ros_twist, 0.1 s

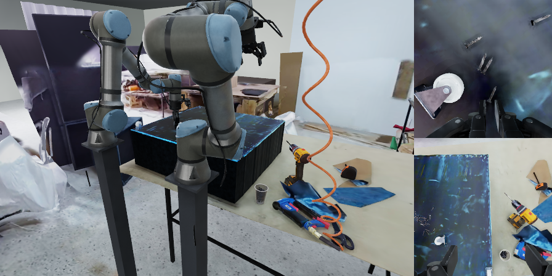R 374 -370 673, 48 0 -88, 1 -100 1, 87. L 405 131 268, 0 1 -100, -63 -77 0, 16. Camera -662 -834 769, 77 52 -38, 56 -83 0

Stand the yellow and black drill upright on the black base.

right_twist: {linear: {x: 0.098, y: -0.121, z: -0.163}, angular: {x: -0.06, y: 0.26, z: 0.38}}
right_gripper: {position: 0.088}
left_twist: {linear: {x: -0.002, y: -0.001, z: 0.192}, angular: {x: 0.00, y: 0.00, z: 0.00}}
left_gripper: {position: 0.016}
